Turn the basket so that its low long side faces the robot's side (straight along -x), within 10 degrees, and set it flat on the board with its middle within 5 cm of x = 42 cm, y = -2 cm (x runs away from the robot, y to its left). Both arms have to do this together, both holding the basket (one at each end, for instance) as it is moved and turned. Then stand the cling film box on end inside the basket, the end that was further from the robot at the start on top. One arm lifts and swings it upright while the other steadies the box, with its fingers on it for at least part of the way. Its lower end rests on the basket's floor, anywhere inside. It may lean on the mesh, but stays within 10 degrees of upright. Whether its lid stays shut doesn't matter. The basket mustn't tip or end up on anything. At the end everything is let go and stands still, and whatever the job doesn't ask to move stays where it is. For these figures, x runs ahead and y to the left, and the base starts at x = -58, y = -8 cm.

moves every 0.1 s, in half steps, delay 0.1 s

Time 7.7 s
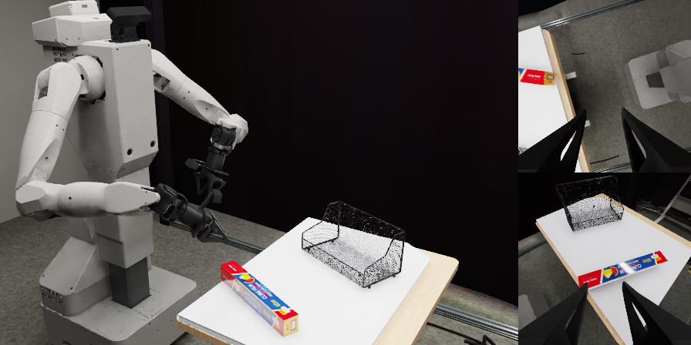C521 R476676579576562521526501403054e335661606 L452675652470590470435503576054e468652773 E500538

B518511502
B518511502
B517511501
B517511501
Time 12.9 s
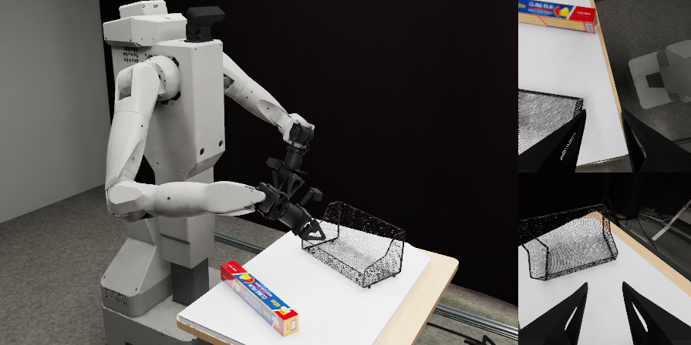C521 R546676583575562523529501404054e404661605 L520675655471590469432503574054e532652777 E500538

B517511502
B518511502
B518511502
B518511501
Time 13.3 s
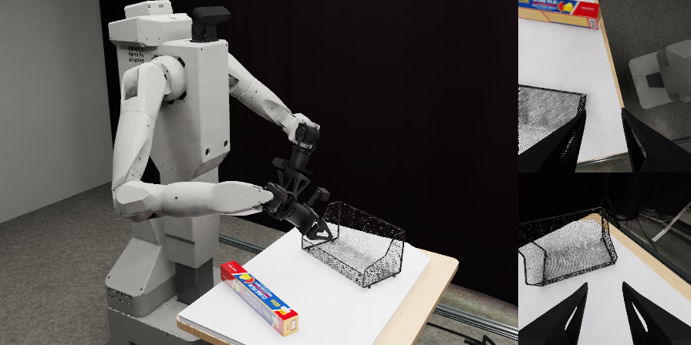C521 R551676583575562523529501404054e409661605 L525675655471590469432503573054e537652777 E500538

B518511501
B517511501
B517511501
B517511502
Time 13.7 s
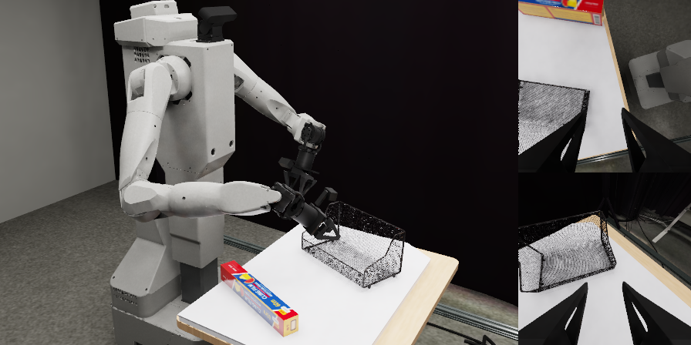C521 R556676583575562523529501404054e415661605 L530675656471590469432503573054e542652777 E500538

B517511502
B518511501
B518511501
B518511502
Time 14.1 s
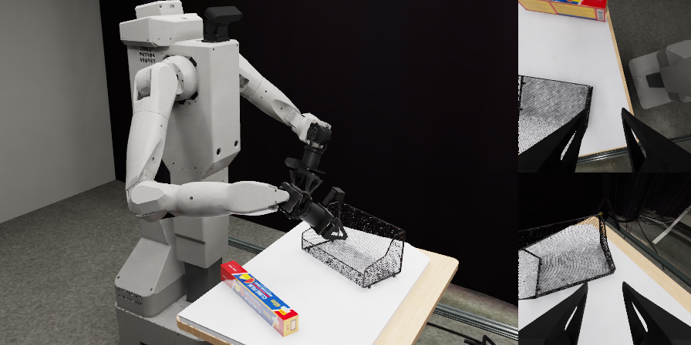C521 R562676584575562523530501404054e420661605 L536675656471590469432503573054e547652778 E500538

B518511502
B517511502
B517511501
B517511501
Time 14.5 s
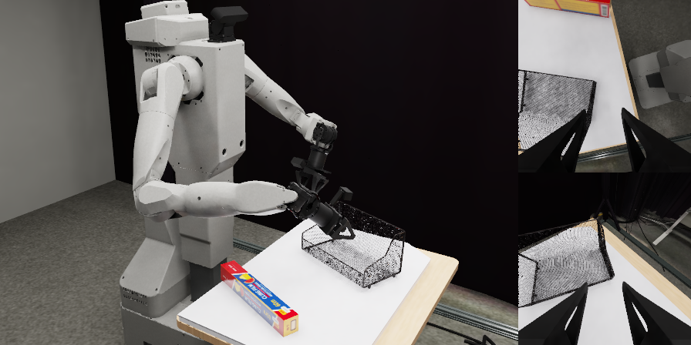C521 R567676584575562524530501405054e425661605 L541675656471590469432503573054e552652778 E500538

B517511501
B518511501
B518511502
B518511502
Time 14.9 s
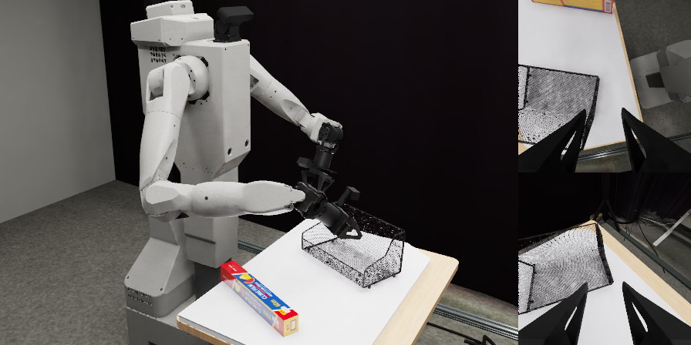C521 R572676585575562524530501405054e430661606 L546675657471590469431503573054e557652779 E500538

B518511501
B517511501
B517511501
B517512501
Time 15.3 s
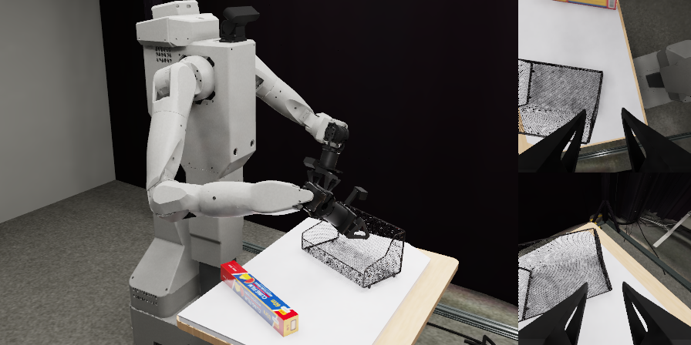C521 R578676585575562524530501405054e436661606 L551675657471590469431503573054e561652779 E500538

B517511502
B518511502
B518511502
B518511501
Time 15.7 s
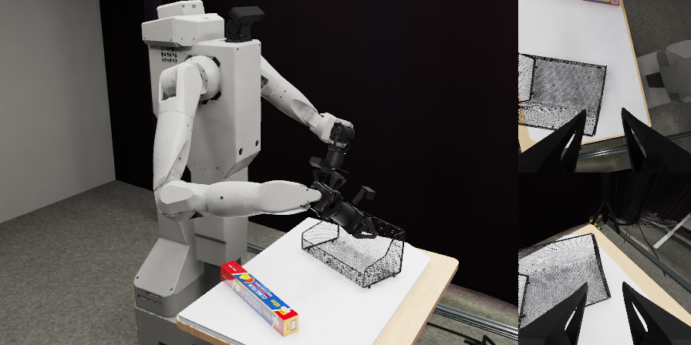C521 R583676586575562524530501405054e441661606 L556675658471590469431503572054e566652780 E500538

B518511501
B517511501
B513509501
B509506501
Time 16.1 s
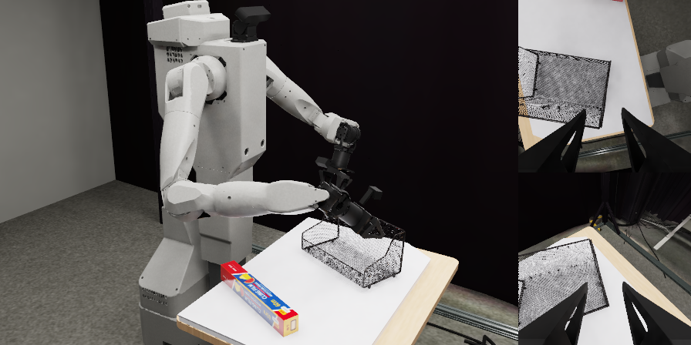C521 R588676586574562524531501405054e446661606 L561675658471590469431503572054e571652780 E500538

B505504501
hold
hold
hold
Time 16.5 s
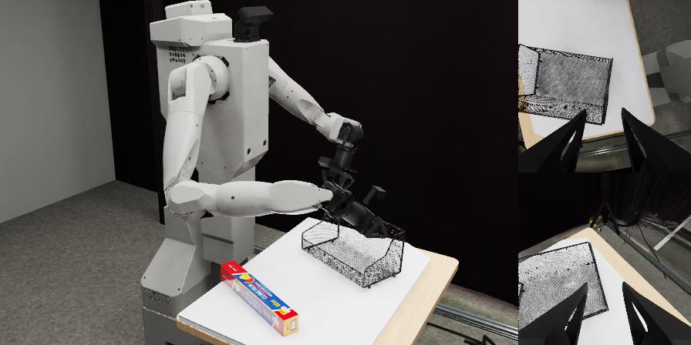C521 R590676586574562524531501405054e448661606 L563675658471590469431503572054e573652780 E500538

hold
R508512507497494504500 L500506500501504497500
R516522516497486506500 L499512503504506495500
R526538522496478509500 L500522504508510493500
R532548517494476510500 L502524503508512493500
R533556514492474511500 L503530501510514492500
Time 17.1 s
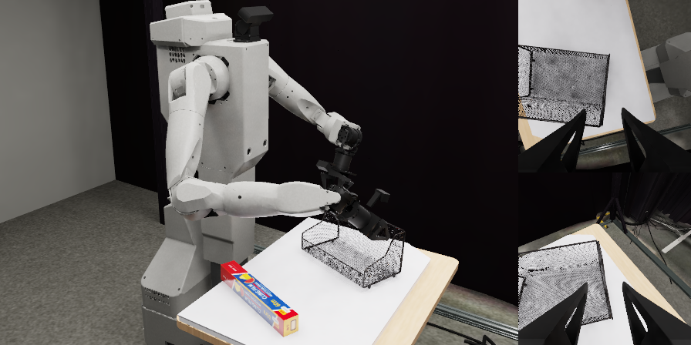C521 R593682592568566532542501409054e453659604 L563679659472592474435502576054e574651779 E500538

R534554511492474511500 L500534500510514492500e524474485
R523530505497486506500 L500520496506508494500e524472489
R523522505497492504500 L506510494503504496500
R521528509498492501500 L510514492502504495500
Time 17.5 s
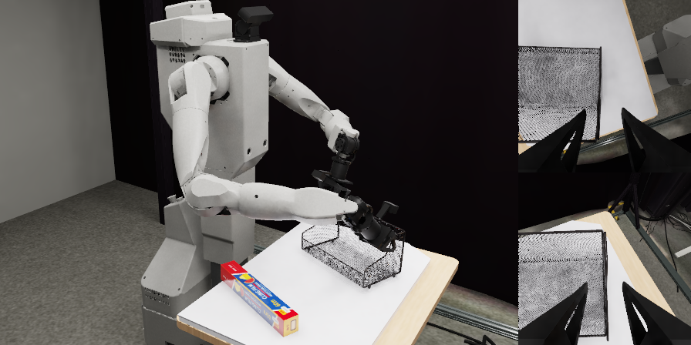C521 R598691594558571539555501416054e462655603 L561685660474595482441499581054e577648777 E500538

R517540511499494503500 L503524496
R517532514 L497528499
R517528514500500500484 L495522496498502501484
R516526512500500500484 L496524497500500500484e503496501
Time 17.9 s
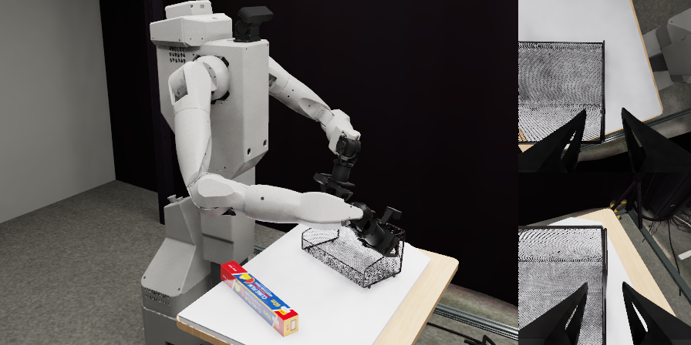C521 R601697596557572540557501418050e466656605 L563689659476595483442500582051e577647776 E500538

R510516506498500501460 L497516499500500500460e505492502
R504506503498500501464 L498504501500500500463
R502500499500500500477 L507492496497500499476
L502494499
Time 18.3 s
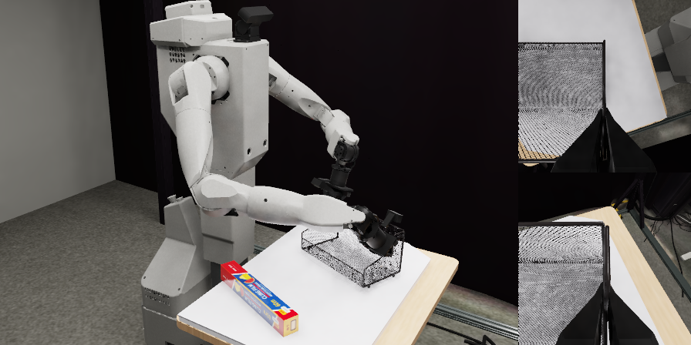C521 R602701598556572541558501418005e468657606 L561692659476595482443501582005e577648776 E500538

R503500496500500500495 L502496499
R503498496500500500495 L502496499500500500496
R502490499 L500486500
R502480499 L500478500
R500468496 L503466501
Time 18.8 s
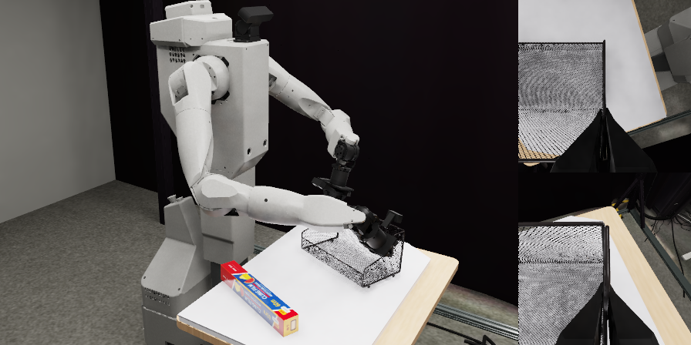C521 R602700598555573541558502418005e468656606 L562692659475595483443500582006e577647776 E500538

R504454498 L504458498
R505464497 L503468496
R503480496 L504484495
R502492499 L501496497
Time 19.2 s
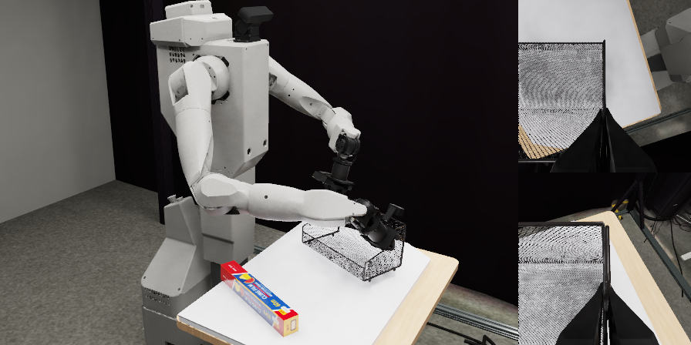C521 R603695598555573541558502418005e468656605 L562686659476595483443500582006e579645776 E500538

R500496500
R500496500
hold
R500496500
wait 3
R488500486499508498495 L505498497500506500496
R476498472499516498495 L511498496500514500496
R458500457500526500495 L518498490501526502496
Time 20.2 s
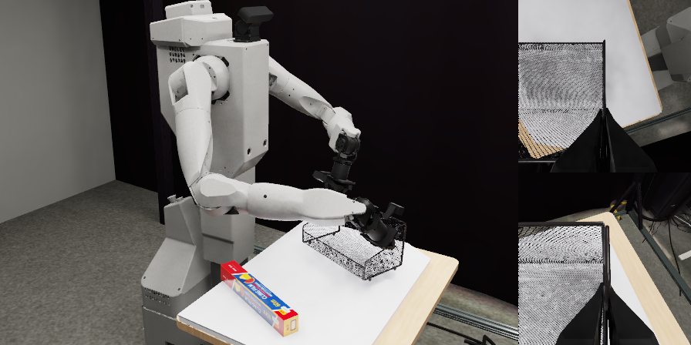C521 R602694597557572539555501417006e466656605 L563686659476596483445501584006e579644775 E500538

R446506448501532502495 L517500489502532504496
R460508465501520502495 L509502491504520503495e523468480
R458512469501520502495 L508500489503520501496e524462478
R453504460500528500495 L524496485500526500496
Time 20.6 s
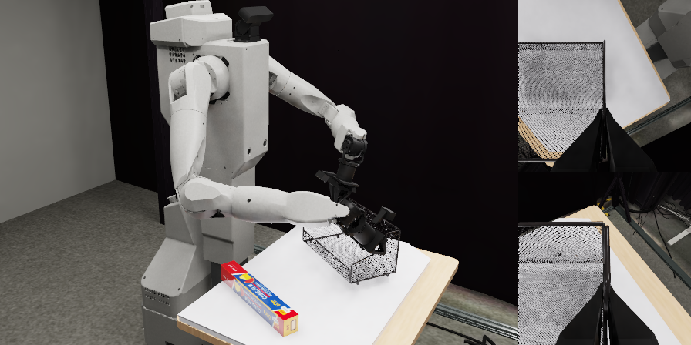C521 R594695589562573529541502409006e456659605 L566686656473595487460501592006e582641771 E500538

R460500465500524500495 L521494488500524500495
R449510466501524502495 L511500483501524502496
R441510459498530501495 L517502477503528501496e518466458
R452506467500524500495 L516500484503524501496e522460465
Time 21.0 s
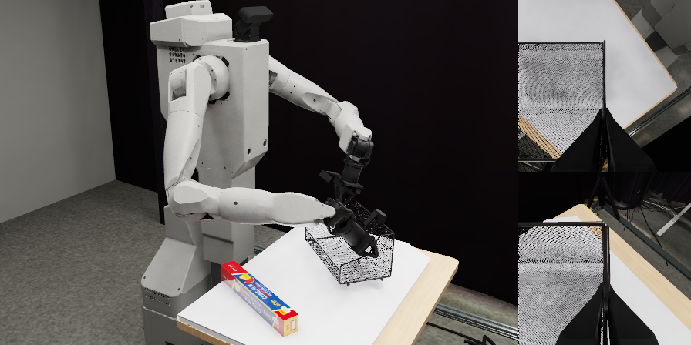C521 R588694583566572520528501404005e449661607 L569686654472595490473502596006e584637767 E500538

R448512472501524502495 L514494481503524501496
R444502465498530501495 L523496471500530500496
R455504472500524500495 L517498477502524499495
R449514478501524502495e457514521 L512500477504522500496e512464455
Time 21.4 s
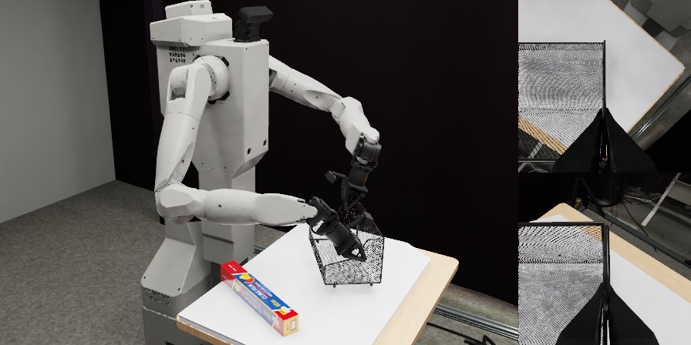C521 R577693576569572506508501400005e439665611 L574685649471595496493502600006e587631760 E500538

R440512474499530503495e453518531 L517504468501528502496e511458446
R453504480500522500495 L519494476503524501496
R451504477500524500495 L515492469502524499496
R442504473498530501495 L517500461500530500496
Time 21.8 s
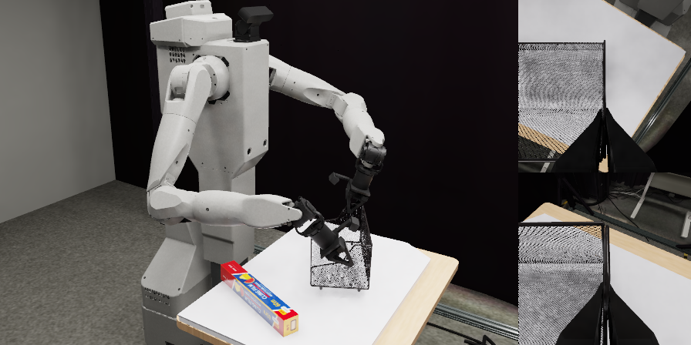C521 R566694571569572494490502401005e430669617 L576686643470595502511501599006e588625750 E500538

R454506482500524500495 L515502473502524499496e503462452
R449516487503524501495e467514534 L512502473504524500496e502458446
R438510484501530502495e445496512 L519496460502530499495
R454498482498524501495 L517492465501524497496
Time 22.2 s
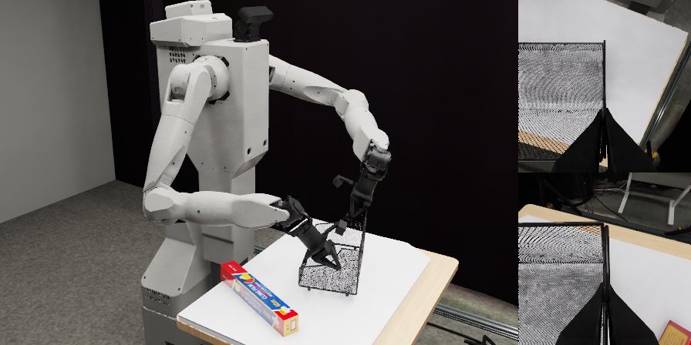C521 R557695568567573482472502404006e425673624 L579687638470595508528501596006e588620740 E500538

R452508479498520501495 L505502463500520500496
R453518485499522503495e473508526 L507514467500520500496e483486448
R454522491498524501495e473510529 L512518468502524499496e482484446
R467520493501514502495 L506510478504514498496
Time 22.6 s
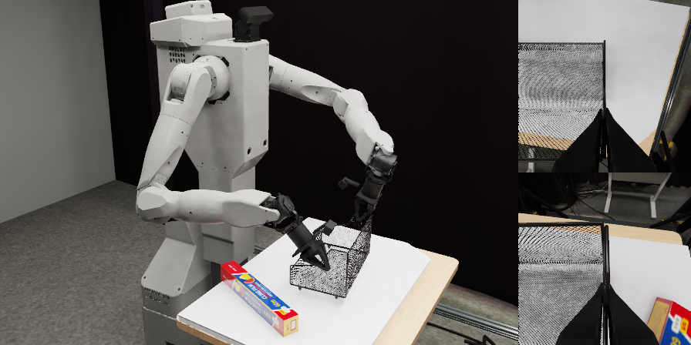C521 R549695565563572472458502409006e419673627 L581687630472595512543501590006e585618730 E500538

R472514490499512503495 L503508480502512499495
R480514493498510501495 L506508483500510500496
R479518495498510501495e477492496 L507512487501510497496
R482518496500510500495e472484486 L504514491502508499496
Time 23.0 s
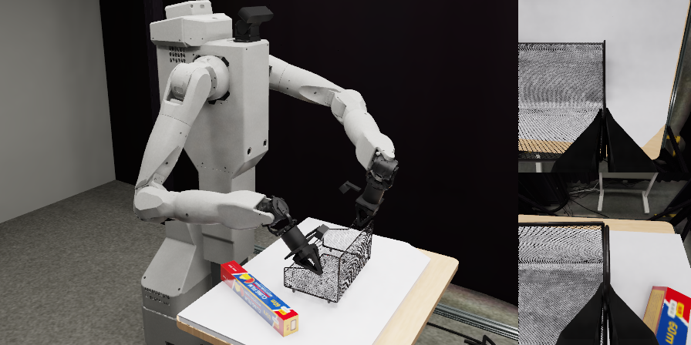C521 R544697563561572467451502413005e416674630 L582689626473595514550501587006e582617724 E500538

R480512493499508503495 L499514489500508500496
R478510489497508504495 L499512487500508500496
R481512495499508503495e480486488 L503510489500508500496
R484514495499506503495e474480478 L505510493502506499495
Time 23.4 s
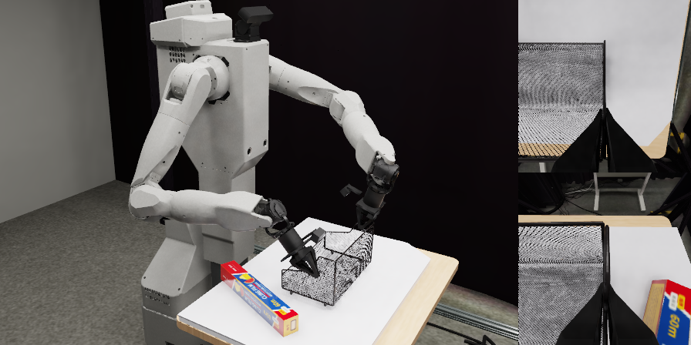C521 R542699563559572464446502416006e412672629 L583691624474595515554501584006e580618721 E500538

R487508493 L501508497
R488504491 L496506497
R494506497
R495506498 L504502503
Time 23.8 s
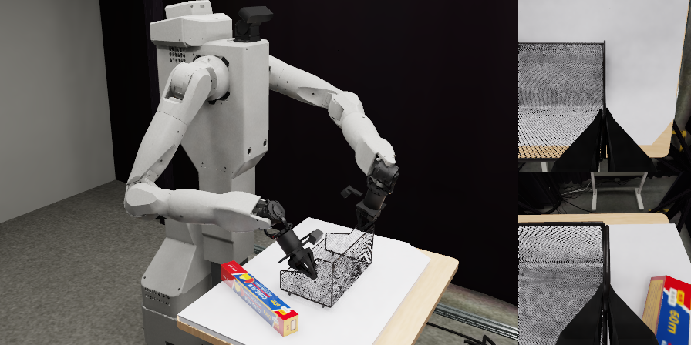C521 R541700563559572463445502416005e410670627 L582692623474595516556501583006e579618719 E500538

R495506498 L504502503
R495506498 L504502503
R496504497
R496502497
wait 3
R499500498500502500515 L501500502500500500515
R499500498500502500515 L500500500500500500515
R500500500500500500513 L500500500500500500513
R503502505 L495500496
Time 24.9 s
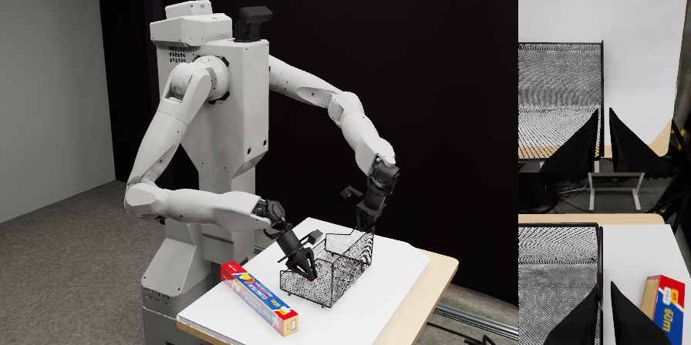C521 R540700561557572461444500417018e410670627 L583692623475595517556500583018e578618718 E500538

R504502507
R503502505
R502502504
R491482509502500499508 L499474498498500501517
R481464515500500500508 L498450496500500500517
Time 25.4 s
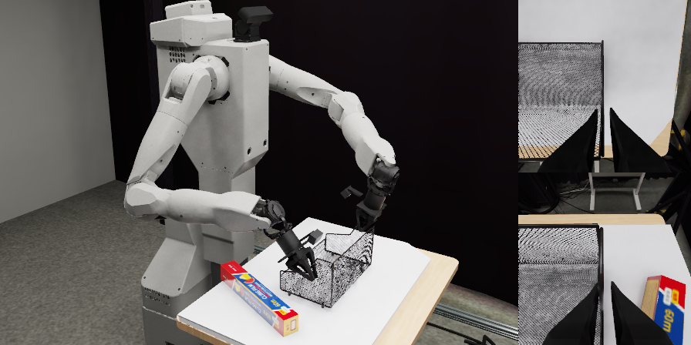C521 R540700562558572461444500417019e410670627 L583692623475595517556500583018e578618718 E500538

R465442524500500500510e454474487 L495420487496500500529
R453436531501502502506e441466484 L494404481493500499521
R437446523503508505522 L489424476484498504526
R429460512504518507519 L488450475476498506516e524472528
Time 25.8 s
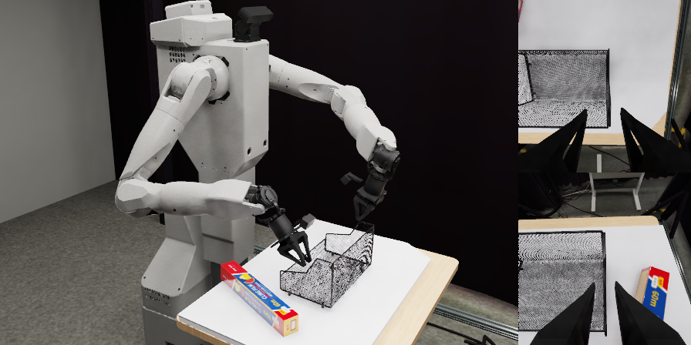C521 R533688565557572461443501418035e403667626 L581677620474596513555504583055e582612720 E500538

R439482522508520507511e462488514 L489474483476498506509e523486533
R437508526509516509516e451480511 L490484485479498503515
R428512506506516506516 L483482473475496505514
R424512494504518507510 L475484468476496506509
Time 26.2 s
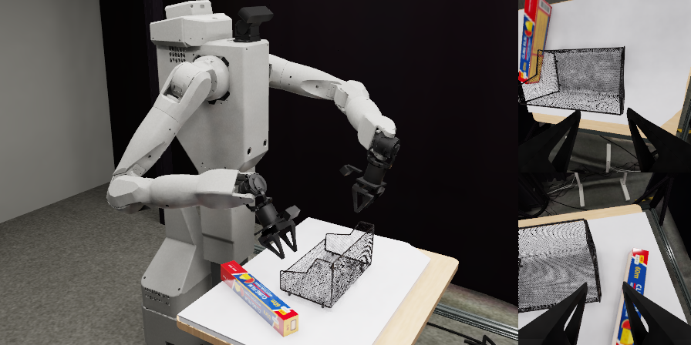C521 R520684567548576457432502427059e395665629 L579670614470595495553521582075e585609724 E500538

R430528502506516506515e449476515 L469492465477498508512
R439542513507514505514e443466504 L465494458477498508511
R434542504505512509508 L462496457477498508507
R456522495501508506500 L475500475486498503500
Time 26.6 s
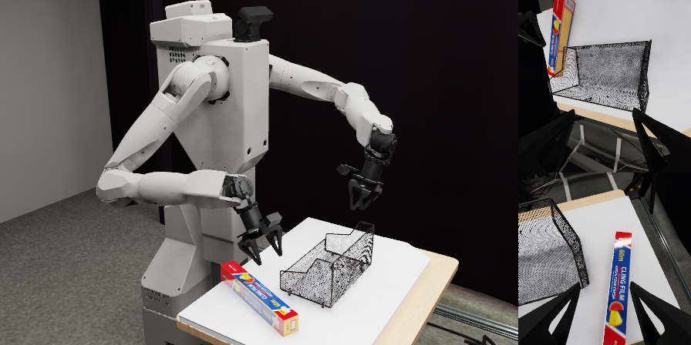C521 R507689567540580455424502435077e386661632 L575666606466591478550538578088e585611726 E500538

R478524501504508503508e472468479 L476502477490500503500
R483528502504508503508e474460466 L478500473490500503500
R478530498501506506505 L476498470490500503500
R477526492501506506500 L478502476492500502500
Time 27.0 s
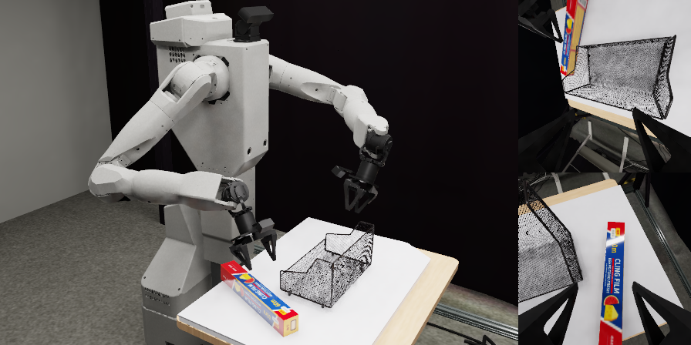C521 R503692568538581455421503439085e382656631 L571665601465589470549545575089e584614726 E500538

R486522499502506504500e486474478 L483502482494498501500
R490520503e484466470 L488502486495498503500
R488516500500502504500 L489502488
R487512493499504503500 L488502486495500503500
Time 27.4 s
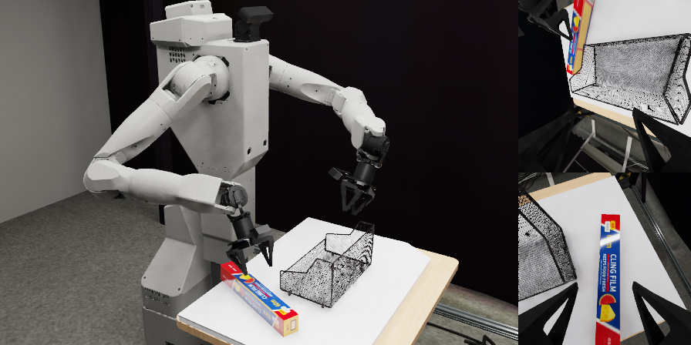C521 R500697567533582453418500442085e379652627 L568665597464587466548549573089e583615724 E500538

R490516499503506501500e493484488 L487502484
R491516500e492480482 L487502489496500500500
R491512500 L493504495
R494502497 L497504499
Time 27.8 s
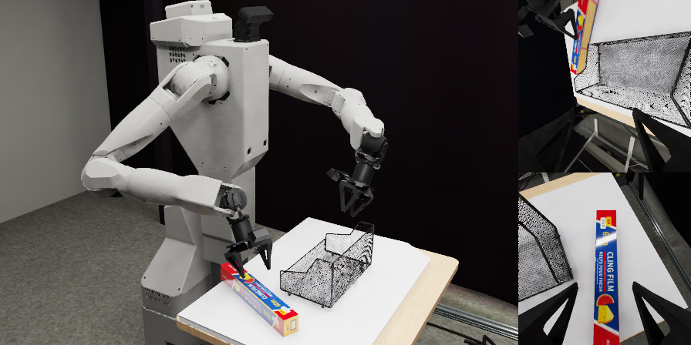C521 R498699566532583454417501445085e378650625 L566665594463585463547552572089e582616723 E500538

L498504501
L497502499
L496504500
hold
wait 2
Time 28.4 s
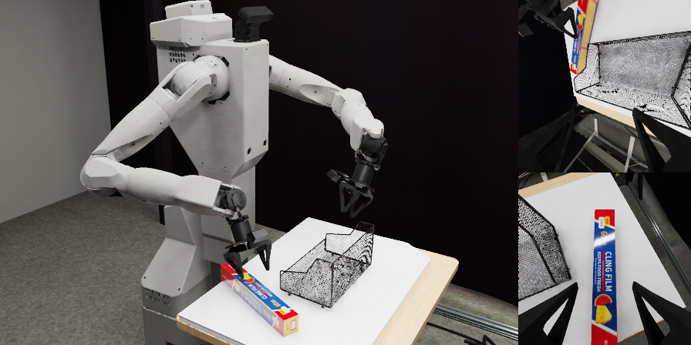C521 R498699566531583453417501445085e378649624 L566665594463585463547552572089e582616723 E500538

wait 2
R501518497506500506500 L494498489495500503500
R502538495513502511500 L487498480489498504500
R505554493518502513500 L481500469482498505500
R509550488516502509500e527480446 L473502464478498505500
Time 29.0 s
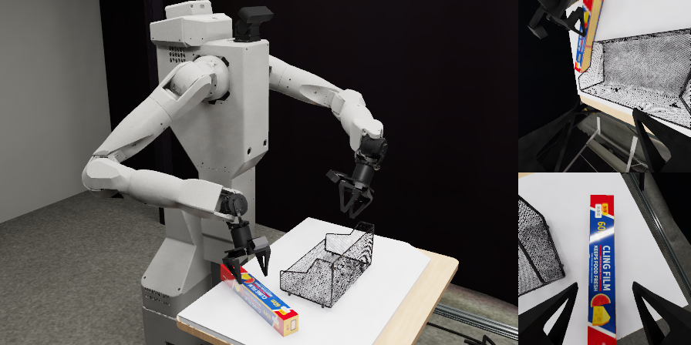C521 R497705567526587459416499445085e379649623 L565664591462582457545557569089e582618723 E500538

R508542489510500506500e515466444 L469500460474498507500
R504532486e507466455 L467498461473496508500
R502524487 L471500464473496508500
R503520494 L474500469473496508500
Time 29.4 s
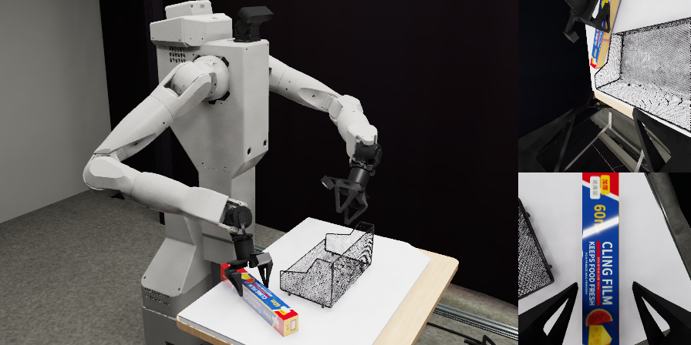C521 R497713565522591464416499445085e383646615 L561663584461572443542569559089e580622724 E500538

R503524501500500500487 L477500471473496508500
R503524501500502500487e505492488 L479498475471496509500
R504512500501502497460e503488485 L484498479470496507500
R504502498499500498460 L486500483472496507500
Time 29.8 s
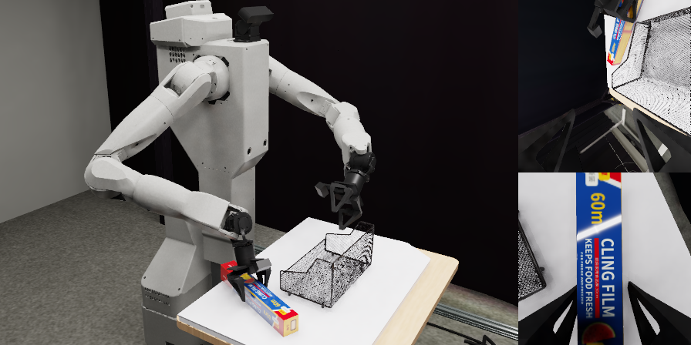C521 R497719566522591464416499446065e383646615 L555662576459554427536584541089e576630725 E500538

R501492490497500499460 L485498485473496508500
R503494494498500501460 L493498488473496508500
R503486494498500501460 L496498493474496507500
R502476495498500501460e497478481 L498500496476496506500
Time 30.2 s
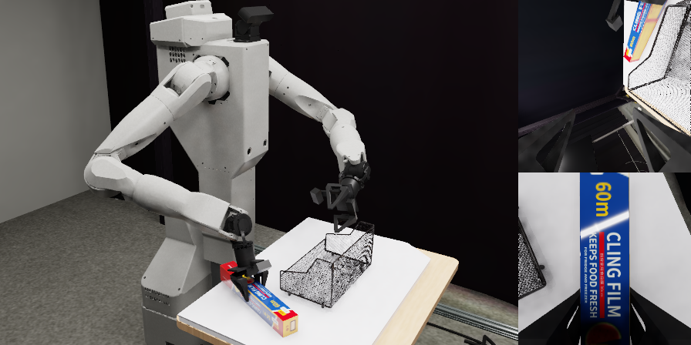C521 R497720566523591465416500446051e383644613 L552660573458535416530592523089e574636727 E500538

R503470494e495472478 L502500499485496506500
R506468494 L504504503495498503500
R508470493 L503500501496498502500
R506476499 L504498500
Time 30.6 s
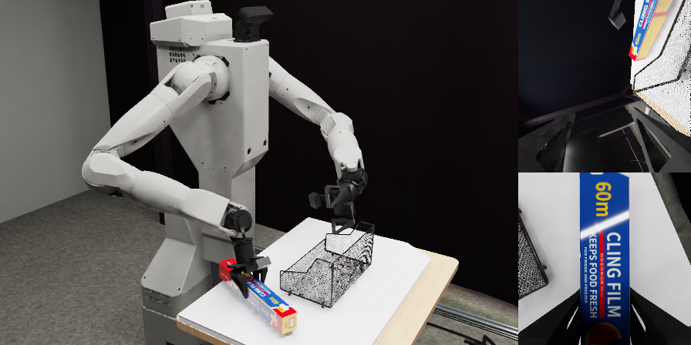C521 R497716565522591464416499446051e383641610 L551660572458525413527595515089e572640729 E500538

R505478502e497474481 L504498500496498500500
R504478500e498468476
R506478494 L503504501498500501500
R506484494
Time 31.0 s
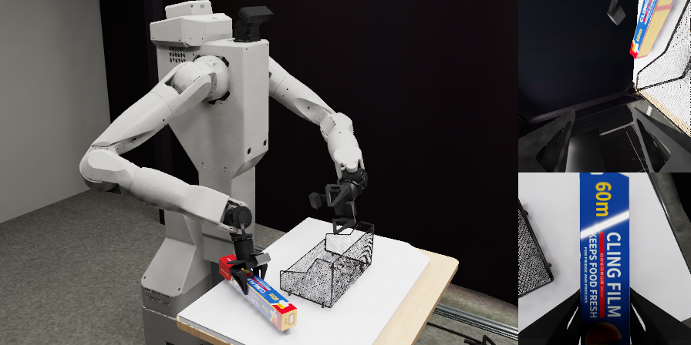C521 R497713566522591465416499446051e382638608 L552659572459523412527596512089e572640729 E500538

R506490499
R507494501
R506492499
R506492499
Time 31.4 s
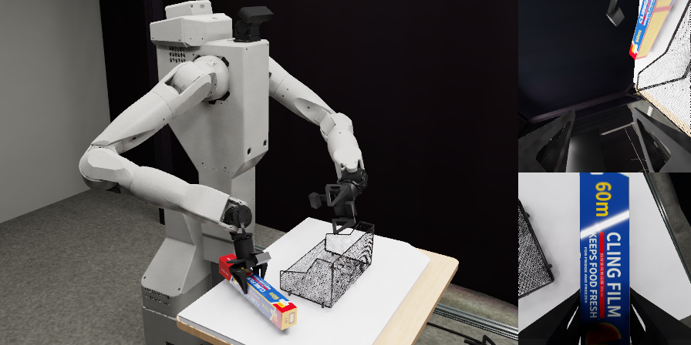C521 R496713566522591465416499446051e382637607 L552659572459522412526596512089e572640729 E500538

R508492498
R505494497
R504496498
hold
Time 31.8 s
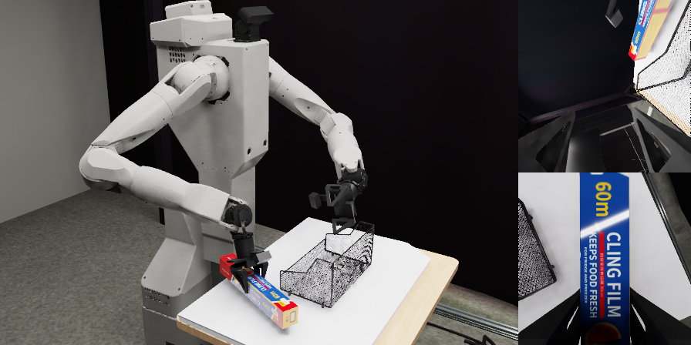C521 R497712565522591464416499446051e382637607 L552659572459522412526596512089e572640729 E500538

hold
R506474499498492496490
R508450498497484495490 L499500498497500499500
R512432498494478494490 L498502496494498501500
R509434500494474497490 L496504493492498502500
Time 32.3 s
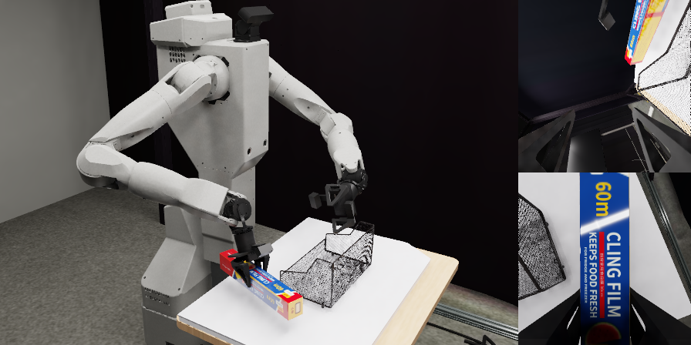C521 R499705564528589464419501441051e381632606 L552659572459521411527596510089e571640729 E500538

R507446508495476498490e486442475 L496506493492498502500
R510448506495476498490e488448479 L494506489490498503500
R514446504495472498490 L490504485486498503500
R514452504495474498490 L490506485486498503500
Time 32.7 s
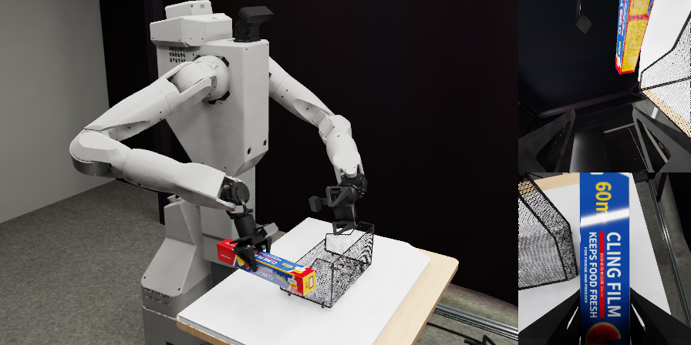C521 R503691564537587466431501428051e378623601 L552659571460514410525597504089e570642729 E500538

R517450502493474495490 L490508485486498503500
R523450505494472494490 L489508483486496503500
R517462502495478496490 L492508486490496503500
R522462502494478494490e496500502 L483502473492498502500
